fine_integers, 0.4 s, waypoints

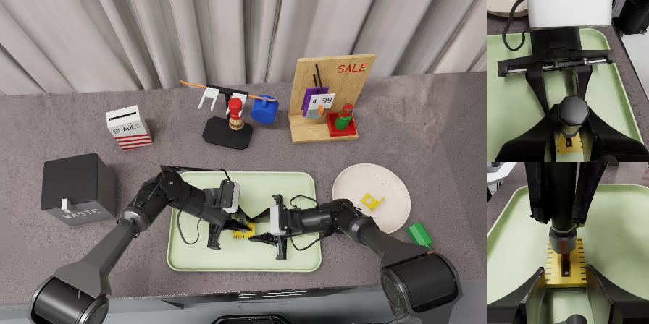R 253 -24 19, 1 90 -44, 100 -2 -1, 37. L 252 1 77, -14 -70 -70, -98 18 1, 16. Camera 17 -8 848, 46 0 -89, -3 -100 -2
25341,-2446,1940,-15509,-15191,-9625,3729,25239,104,7676,15657,-18703,6470,1629

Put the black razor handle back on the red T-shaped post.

25325,-2445,1940,-15496,-15214,-9620,2690,25489,21,6254,15619,-18717,6629,152
